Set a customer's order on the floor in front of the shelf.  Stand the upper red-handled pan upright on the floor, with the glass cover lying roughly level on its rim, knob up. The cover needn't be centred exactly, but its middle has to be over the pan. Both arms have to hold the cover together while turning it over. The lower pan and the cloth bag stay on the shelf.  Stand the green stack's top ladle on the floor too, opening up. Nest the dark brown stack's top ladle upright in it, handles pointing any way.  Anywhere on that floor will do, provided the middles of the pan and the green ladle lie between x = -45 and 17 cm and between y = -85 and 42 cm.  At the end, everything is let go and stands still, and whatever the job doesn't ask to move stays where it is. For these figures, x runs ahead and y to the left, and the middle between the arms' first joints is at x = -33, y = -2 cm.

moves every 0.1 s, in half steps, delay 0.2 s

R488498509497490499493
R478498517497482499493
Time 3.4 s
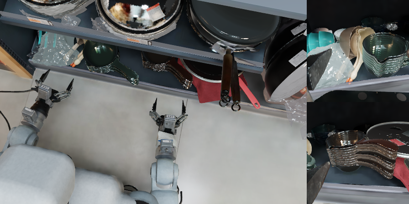C576 R516824335507527596600502493101e511798173 L411818361535524590593502463101e353800206

R464492530494466496478
R448496538490454495482
R447492547492450495470
R442496549492450495479
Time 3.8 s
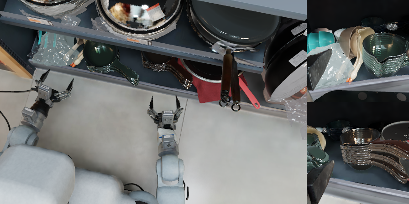C576 R506823341481532593598501519078e523799181 L411818361535524590593502463101e353800206

R433508555491450493476
R426514559492448495486
R420528566490450495490
R419538570490454495500
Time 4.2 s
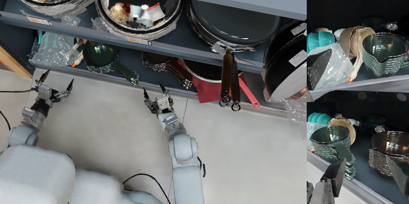C576 R492823350453537580586500550053e539800199 L411818361535524590593502463101e353800206

R427538561492462496500
R441536554492470496500
R458526537495480498500e507498583
R474516527497486499500e506494557
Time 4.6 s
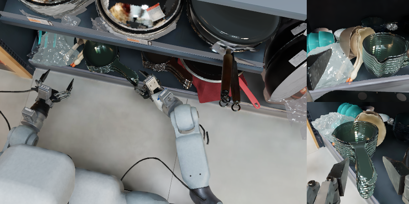C576 R477830361434543562569501573050e546803223 L411818361535524590593502463101e353800206

R489512510497494499500
R498506505
R498504501
hold
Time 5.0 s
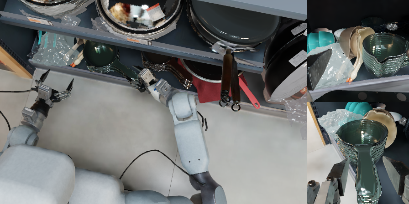C576 R474832365431544557565502576050e546802233 L411818361535524590593502463101e353800206

hold
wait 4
R490514508
R479526518
R473530521
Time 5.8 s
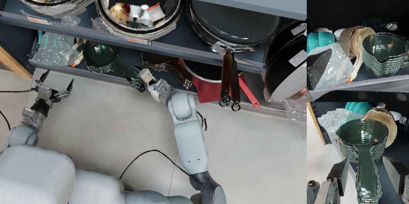C576 R472834366431545557565502576050e545803234 L411818361535524590593502463101e353800206

R476530522
R484524514
R490520508
R498510505500502500460
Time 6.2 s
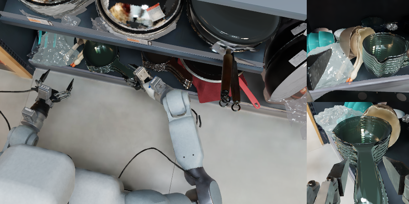C576 R468839369431545557565502576050e542805237 L411818361535524590593502463101e353800206

R499502503500500500460
R500500500500500500460
R499500498500500500476
R499500498500500500476
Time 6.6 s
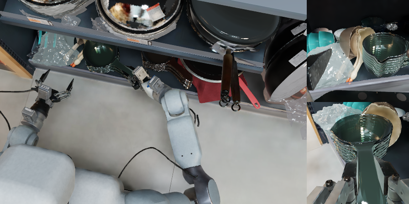C576 R468840370431545558565502576024e541806238 L411818361535524590593502463101e353800206

R499500498500500500476
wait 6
R502484499
R502468499503500501490
R502448499507500506490
R501436497508500510490
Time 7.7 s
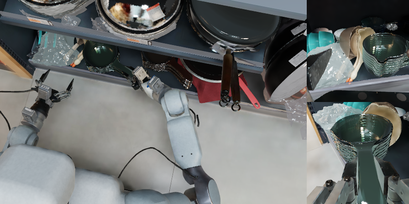C576 R468838369432545558565502576024e542806237 L411818361535524590593502463101e353800206

R504430492511500513490
R505426490514500514490
R505444492512500510490
R504460494509500507490
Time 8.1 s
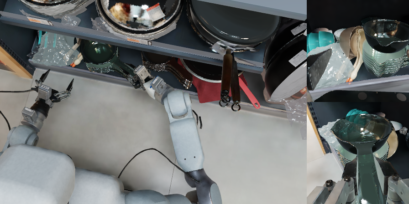C576 R468825368428535560565503576024e543805234 L411818361535524590593502463101e353800206

R501478497504498505490
R500490500
R501494504
R503496503
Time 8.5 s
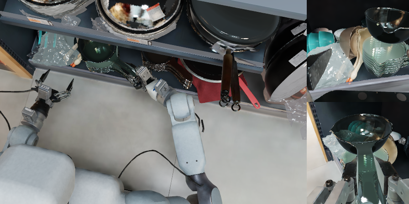C576 R469821367427531561565502576024e543805231 L411818361535524590593502463101e353800206

R501494502
R501494502
R501494504
R501494504
R501494502
R501496502
R501496502
R501496502
R501496502
R509496484
R515496465
R529498428
R535494399
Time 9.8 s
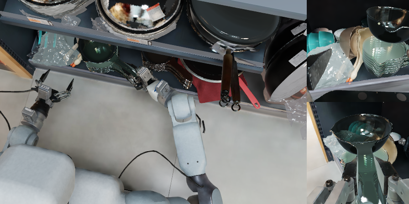C576 R471821364427531561565502576024e545803226 L411818361535524590593502463101e353800206

R535498376
R525496367
R511500362497500499490
R502500361
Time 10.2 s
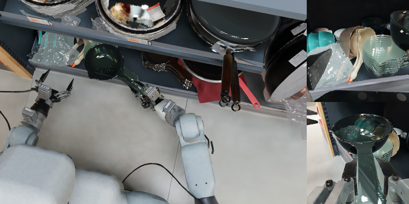C576 R478820337427531561565502576024e550792203 L411818361535524590593502463101e353800206

R492526375497500497490
R490554393
R492568433497502497490
R494572466
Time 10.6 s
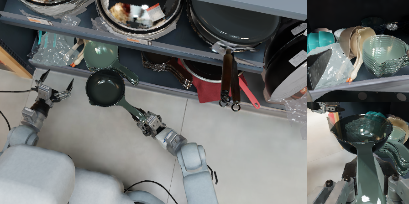C576 R477827315428533561565502576024e550781185 L411818361535524590593502463101e353800206

R494578489497502497490
R490588495495502498490
R476604505
R464624507495502498490
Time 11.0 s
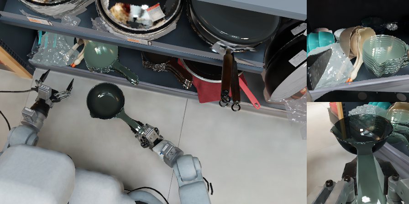C576 R476841312429536561566502575024e546784183 L411818361535524590593502463101e353800206

R450632508495502498490
R445626512
R438624512496500500490
R441624513
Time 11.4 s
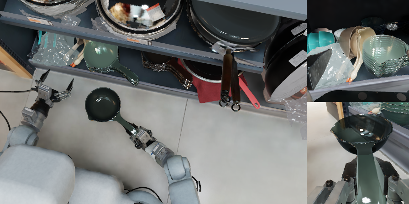C576 R465868314430538561566502575024e535798189 L411818361535524590593502463101e353800206

R452608514
R463598509
R482584504
R492574501
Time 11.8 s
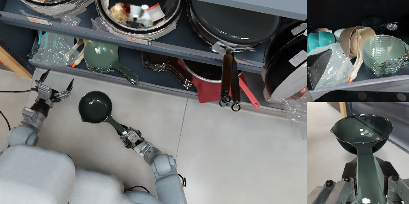C576 R456887316430539560566502575024e526807196 L411818361535524590593502463101e353800206

R500556500
R500538500
R500524500
R498520501
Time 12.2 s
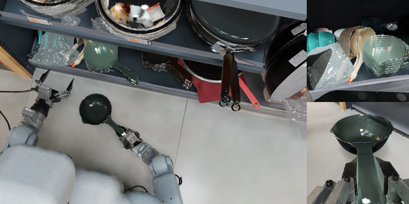C576 R455898316430539560566503575024e522811201 L411818361535524590593502463101e353800206

R498510501
R498504501
hold
hold
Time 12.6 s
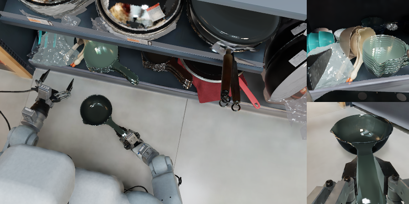C576 R455900316430539560566503575024e521812202 L411818361535524590593502463101e353800206

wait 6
R500500500500500500524
R500500500500500500524
R500500500499500498521
R500500500499500498507
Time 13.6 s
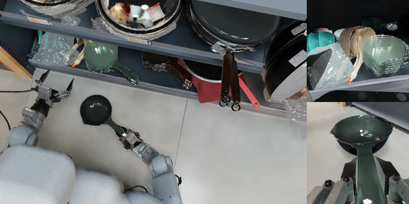C576 R455900316430539560566503575040e521812202 L411818361535524590593502463101e353800206

hold
hold
R500502496
hold
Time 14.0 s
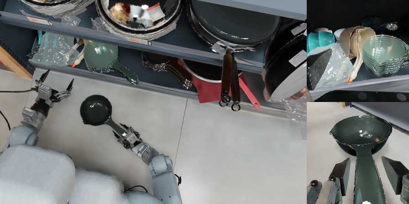C576 R455900316431539560566502575047e521812202 L411818361535524590593502463101e353800206

R504488494
R510472492
R522456483
R528446479
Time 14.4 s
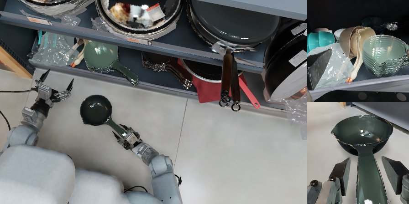C576 R456898315431540560566503575047e523811200 L411818361535524590593502463101e353800206

R525456480
R514466486
R506482493
R504494499
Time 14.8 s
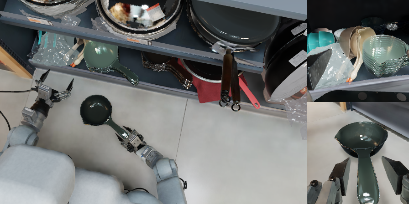C576 R460889311431540560566502575047e527806195 L411818361535524590593502463101e353800206

hold
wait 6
R517486505
R532474512
R562446524500502500500
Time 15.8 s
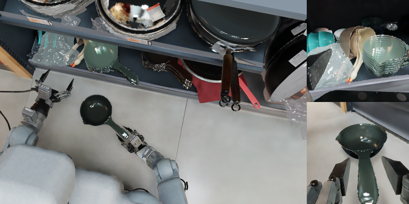C576 R463887312431540560566503575047e531804194 L411818361535524590593502463101e353800206

R579428528
R592416536501502497500
R592416534
R591414532502502499500
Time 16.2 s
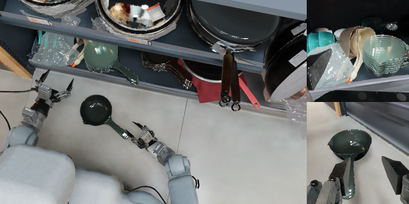C576 R479874317432541561567504574047e539798194 L411818361535524590593502463101e353800206

R592416534
R591418532501502497500
R594416534
R594416535
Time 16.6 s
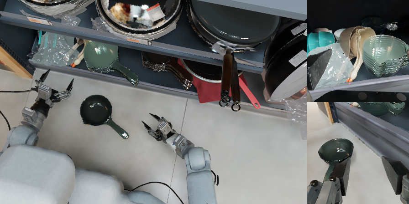C576 R498857324433541562569504573047e550789195 L411818361535524590593502463101e353800206

R594418535501502497500
R597420538
R596420539499504496500
R595422550499504496505
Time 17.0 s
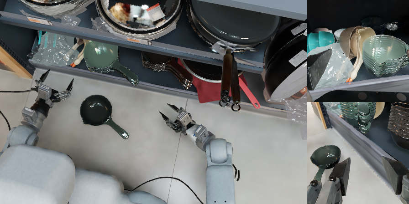C576 R514842330433541562569503572047e557782198 L411818361535524590593502463101e353800206

R592424558499504498505
R573442582499506498500
R553460602500506496500
R516486601499504498500
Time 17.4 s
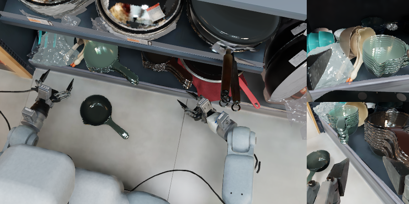C576 R532827342436543564571503570051e562779207 L411818361535524590593502463101e353800206

R494506594499504498500
R485512568
R489508545500502500500
R499506522
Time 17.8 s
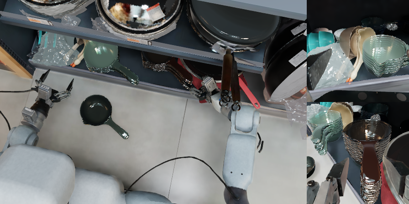C576 R533826360438544565573502569051e562784221 L411818361535524590593502463101e353800206

R498506507
R500504500
R497504499
R497504499
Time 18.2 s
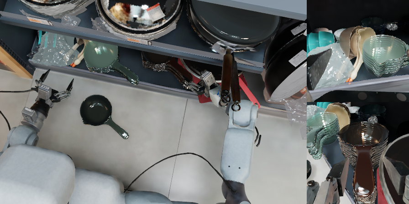C576 R532827363439544565574502568051e561787225 L411818361535524590593502463101e353800206

R497504499
R497504499
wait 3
R489514510498502501500
R480528520498506501500
R473532525
R474530522500504500500
R485522518
R492518512
